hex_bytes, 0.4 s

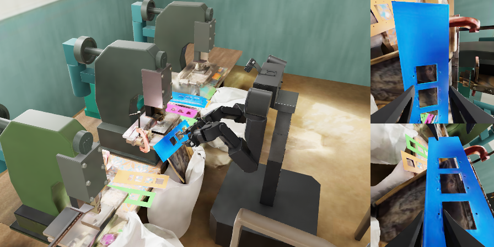R 34 1080 1475, -79 35 -50, -56 -75 35, 27. L -17 1021 1356, -83 45 33, -37 -88 29, 47. Camera 1246, 0 56 83, 100 0 0

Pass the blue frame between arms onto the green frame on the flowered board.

8587958F16FB7D46E4FFF76D7EE8A07FC803805851
